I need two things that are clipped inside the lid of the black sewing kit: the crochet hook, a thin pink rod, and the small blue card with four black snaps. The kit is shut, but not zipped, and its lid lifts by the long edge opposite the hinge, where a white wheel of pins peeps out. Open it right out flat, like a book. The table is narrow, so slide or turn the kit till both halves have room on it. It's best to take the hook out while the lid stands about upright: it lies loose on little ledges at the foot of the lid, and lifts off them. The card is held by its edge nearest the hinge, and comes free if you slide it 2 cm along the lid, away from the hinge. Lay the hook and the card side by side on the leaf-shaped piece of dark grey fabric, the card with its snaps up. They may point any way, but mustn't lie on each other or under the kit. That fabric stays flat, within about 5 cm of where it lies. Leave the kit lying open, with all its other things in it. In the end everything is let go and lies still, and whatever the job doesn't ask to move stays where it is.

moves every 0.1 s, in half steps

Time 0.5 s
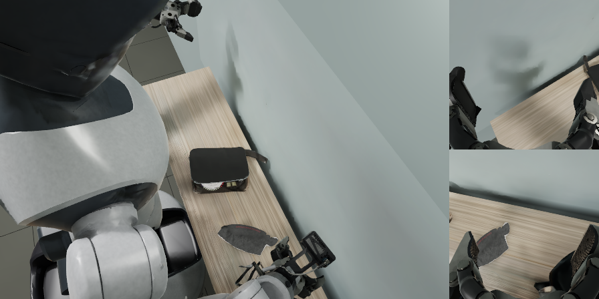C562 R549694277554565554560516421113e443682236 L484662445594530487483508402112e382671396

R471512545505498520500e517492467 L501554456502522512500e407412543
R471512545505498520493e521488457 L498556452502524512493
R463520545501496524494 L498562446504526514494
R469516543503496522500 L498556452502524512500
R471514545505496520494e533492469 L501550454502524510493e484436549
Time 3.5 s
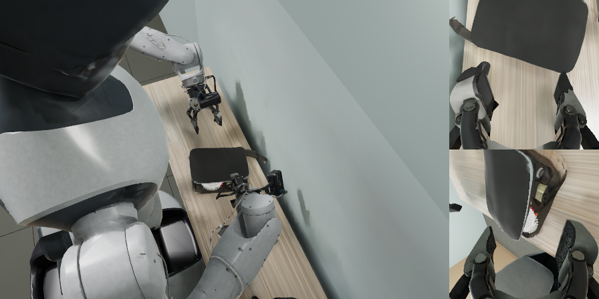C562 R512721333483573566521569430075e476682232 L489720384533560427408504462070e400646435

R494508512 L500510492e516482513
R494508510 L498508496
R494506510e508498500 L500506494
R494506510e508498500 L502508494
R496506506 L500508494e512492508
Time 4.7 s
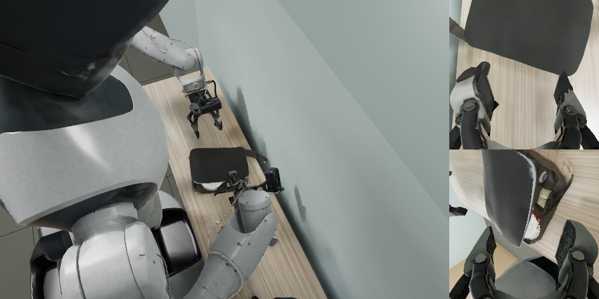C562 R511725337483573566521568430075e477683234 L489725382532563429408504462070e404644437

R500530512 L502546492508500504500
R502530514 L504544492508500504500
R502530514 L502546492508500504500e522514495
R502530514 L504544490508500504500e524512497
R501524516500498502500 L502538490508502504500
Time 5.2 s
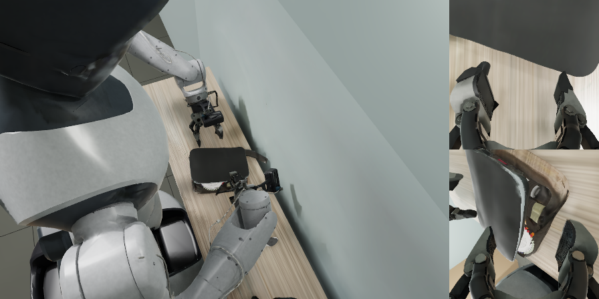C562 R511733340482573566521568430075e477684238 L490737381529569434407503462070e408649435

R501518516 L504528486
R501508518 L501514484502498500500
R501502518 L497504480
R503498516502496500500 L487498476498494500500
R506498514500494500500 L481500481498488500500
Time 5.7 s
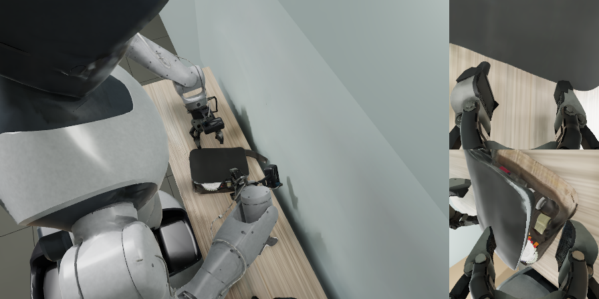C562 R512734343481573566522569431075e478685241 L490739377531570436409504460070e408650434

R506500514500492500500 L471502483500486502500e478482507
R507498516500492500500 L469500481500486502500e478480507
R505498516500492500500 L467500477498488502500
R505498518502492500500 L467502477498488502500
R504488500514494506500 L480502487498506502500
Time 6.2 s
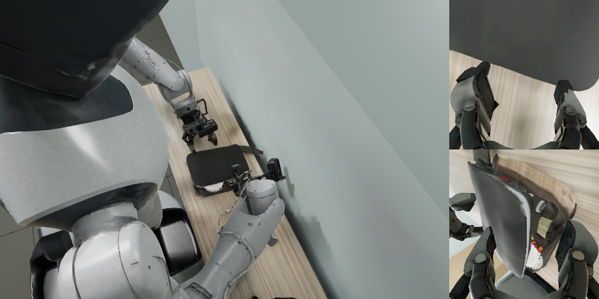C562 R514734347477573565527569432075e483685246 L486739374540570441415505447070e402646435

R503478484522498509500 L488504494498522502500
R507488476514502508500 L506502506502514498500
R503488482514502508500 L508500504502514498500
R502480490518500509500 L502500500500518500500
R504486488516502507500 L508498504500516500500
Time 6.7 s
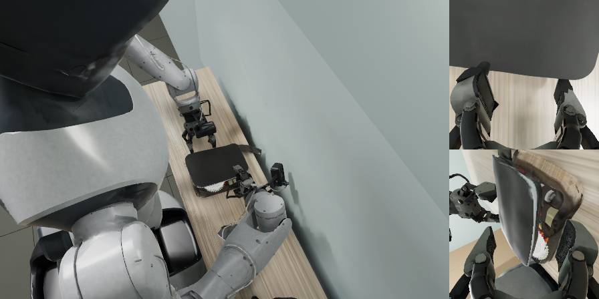C562 R514729345471558576522581446075e480685242 L483739374529570435408503462070e405648435

R504494490510502504500 L506498504500510500500
R502494494508500506500 L506500502500508498500
R502490498510500506500 L502502500500510500500
R504488498512502506500 L504500500500510500500
R500488498512502506500 L506498502500510498500
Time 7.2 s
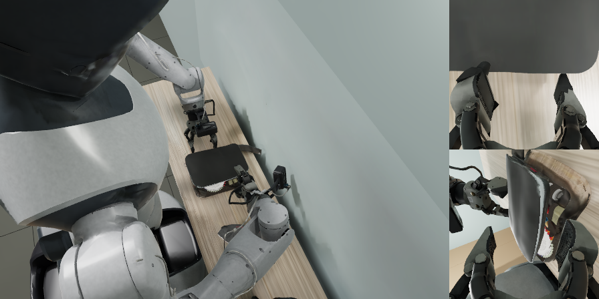C562 R515727344469548582518588456075e479685241 L484739375522570433404503472070e409649435

R500490498512500506500 L504500502500510498500
R500492498508500504500 L502500502500508500500e522492507
Le516490507
Re506496494
Re508496494
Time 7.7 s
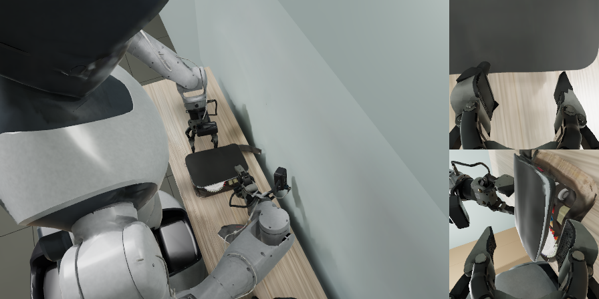C562 R514726344468543584516590460075e478685241 L485739375519570432403503476070e412648436

hold
hold
hold
R496508512508506504500
R493516522516510505500
R487522524512508508500
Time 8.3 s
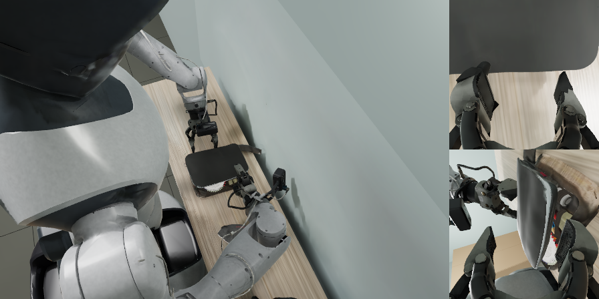C562 R514728346471537588513593465075e476686242 L485739375519570432403503476070e412648436

R489518526506506506500
R491512528
R487510528 Le512488508
R491498524 Le512486508
R493486522
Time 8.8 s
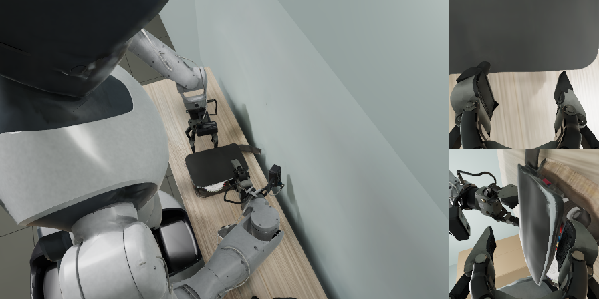C562 R512730352472535589511594467075e475687246 L485739375519570432403504476070e413647437

R493472520 L498496506
R491458522 L494492512
R489444528498500498500 L493486522
R487438532494500496500 L491480526498500498500
R483436541492498494500 L489472526496498498500
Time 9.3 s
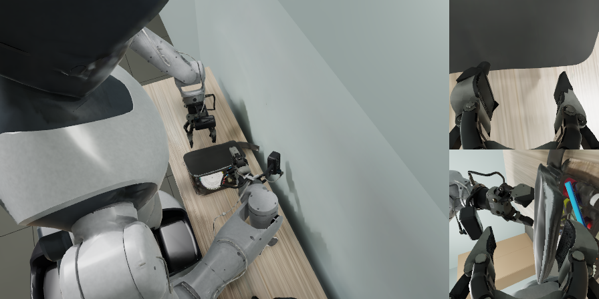C562 R509718358473539588511592462075e475687248 L483736380520570431403503476070e411643438

R482440547490498494500 L485470525494496498500e489460516
R485458535 L490480512494496498500e496470512
R483466541494498496500e503504534 L486478510492496498500
R480472551486500496500e510504548 L480466509486494496500
R479466545494498496500 L484478511492496496500
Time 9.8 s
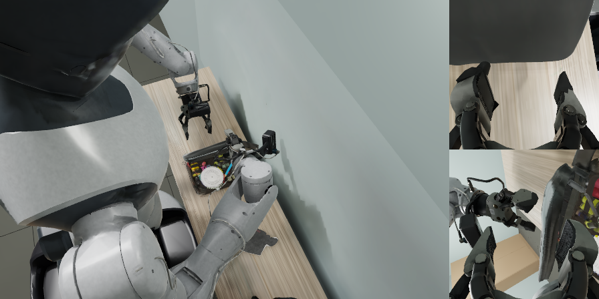C562 R505709368474548584515588454075e478688256 L479729384524564427404504472070e407636440

R480476547496498496500 L480480509492496496500
R478488557490500496500 L478466507486492496500
R478486547494498496500 L480478511490494498500
R480494549496498496500 L488490502494498500500
R480506559492500496500 L492494500
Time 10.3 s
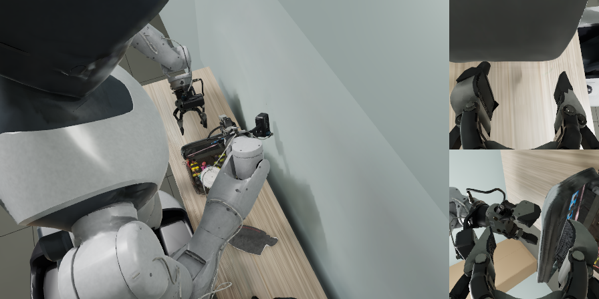C562 R501707380476555580517584448075e480687265 L476724386528558423405503468070e403633441

R478500547 L494498502498498500500
R480508547
R480522557498500500500
R479516543e483496541
R485508527e483498529
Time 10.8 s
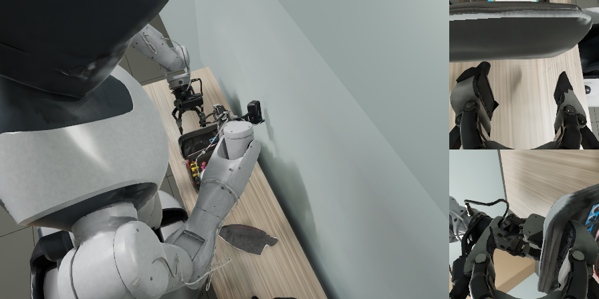C562 R497709391476557579519582447075e479686275 L475724386528557423405503468070e403632441

R491510520
R497502484496502500500
R504490446492502498500
R508490440494500498500
R504506438490500496484
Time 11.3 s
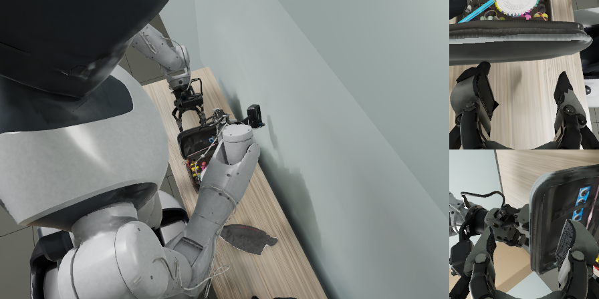C562 R497708385476559577519581444075e479687272 L475724386528557423405503468070e403632441

R498516430486500494484
R492516444490500496490e485506464
R484532452488500494473e475508473
R478544453486500494474 Le508492504
R477540461488498496484 Le508492504
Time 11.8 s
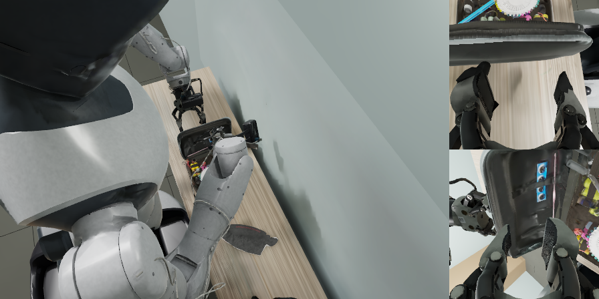C562 R495713372480568570522573436038e476688262 L475724386529557423406503467070e404631441

R475550477488498494483
R476558491490498490485
R474558493492496492491e464506503
R480548497494496494486e462506509
R480536505496500496487
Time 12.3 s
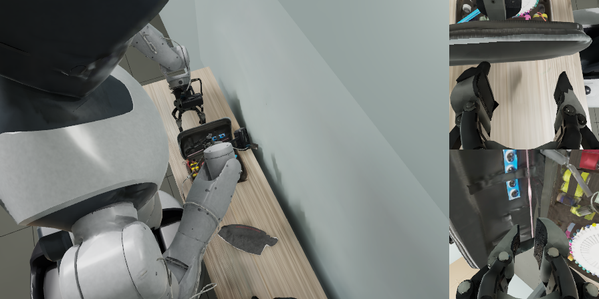C562 R490726369484575564529566431013e470689261 L475724386528557423405503468070e404631442

R486528506496500496492
R486524504
R490520504498498498500
R492518502498498496500
R490514502e476502509
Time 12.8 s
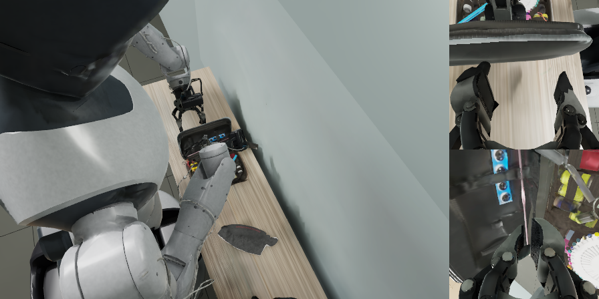C562 R488731370486577562533563430008e468689262 L475724386528557423405503468070e404631442

R492514502e474502511
R490512502498502500500
R494514500
R494510502
R494506500
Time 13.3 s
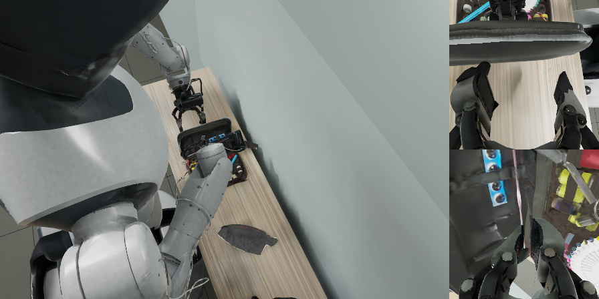C562 R487733370487578562532562429008e465690264 L475724386528557423405503468070e404631442

R496502500
R496502500
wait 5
R494476512502496508500 L490500502500494500500
R491450522506494514500 L480498505500486500500
R499440530510494514500 L474502503500488502500
R499444530508496514500 L478504499500494502500
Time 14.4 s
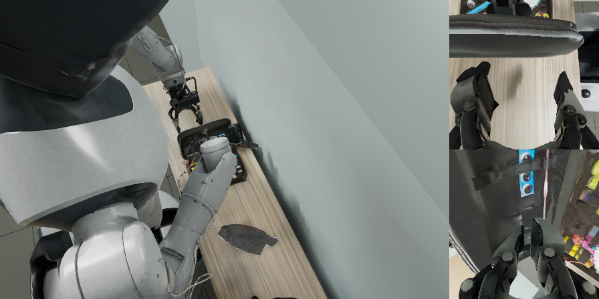C562 R485727374478574564530567432008e467689266 L473723387534557425408504461070e401628442

R497466532506498508500 L490502498
R495486534 L494502500
R491504530
R489510528e485496531
R498502506e486498512
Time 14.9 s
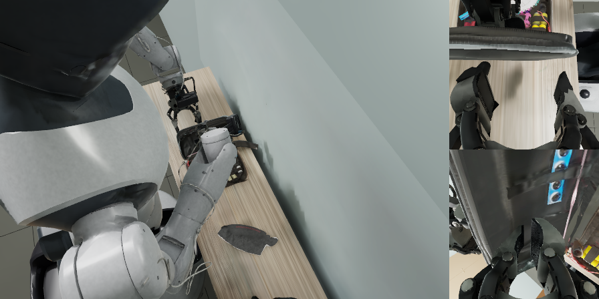C562 R482724381475571565529570435008e466689272 L472723386535557425408504460070e400627442

R506492488
R517502469498500498500
R519516459496498492500
R513514472496500494500
R505520482496500494500
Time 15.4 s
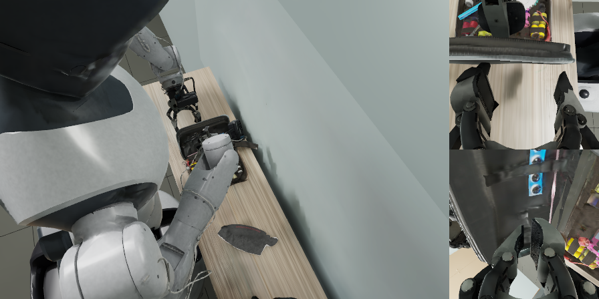C562 R485725375477573564531568434008e466689268 L472723386535557425408503460070e400627442

R502524486496498492500
R501526484496498492500
R502522488496498494500
R502520490498498494500
R502514492
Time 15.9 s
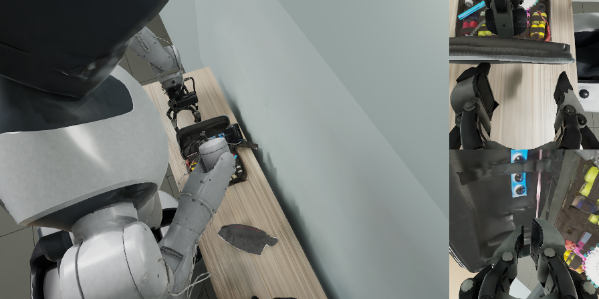C562 R485730373480576562536565433008e466689266 L472723386535557425408503460070e400627442

R502514492498500496500
R502514492
R500514492496498496500
R502512492
R502506496
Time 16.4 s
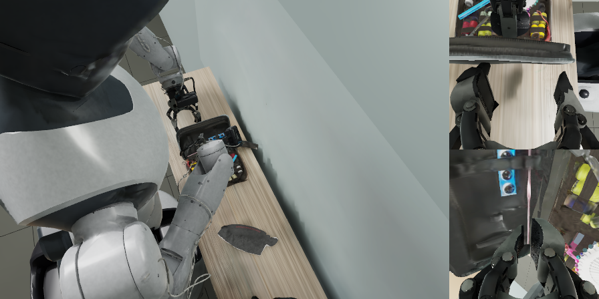C562 R485733372481577560538562432008e466689265 L472723386535557425408503460070e400627442

R504502498
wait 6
R498508504
R496514510
R494514514500502500500
R495512516
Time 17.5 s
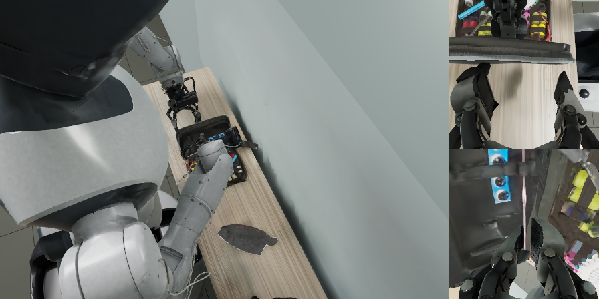C562 R485736373482578560538562431008e466689267 L472723386535557425408503460070e400627442

R492512514
R492510510
R494506508
R496506504
R496506502
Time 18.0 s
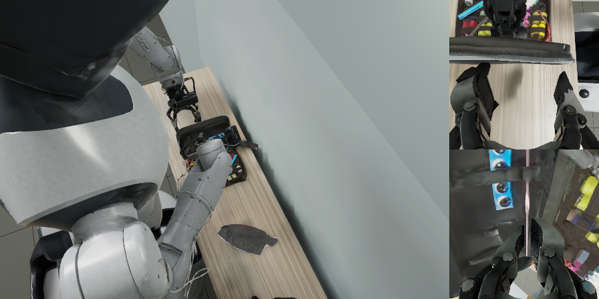C562 R485737375482578560538562432007e465689268 L472723386535557425408503460070e400627442

R496508502
R496508502500502500495
R496508500500502500495
R494506498
R494506498
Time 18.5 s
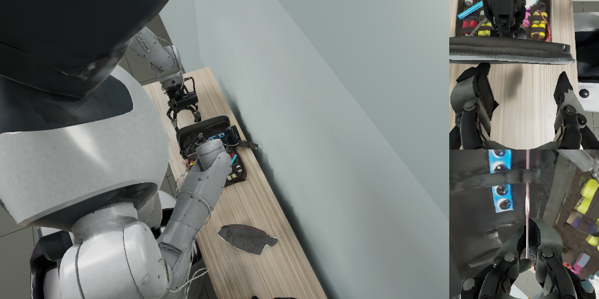C562 R485738376483577561538562432002e465689269 L472724387535557425408503460070e400627442

R494498498
R494490498498500502508
R496480496
R500472498
R509466484
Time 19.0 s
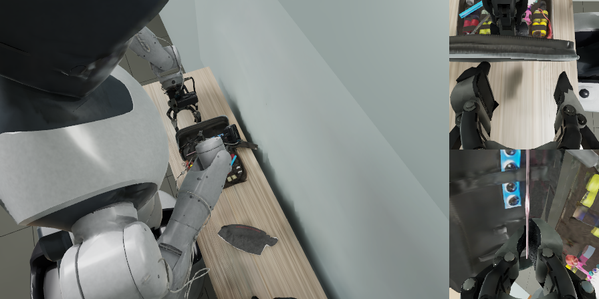C562 R484735375482578560537562431002e465689268 L472724387535557425408503460070e400627442

R515462467
R522460453
R526462447
R517478467e499500476
R506492490
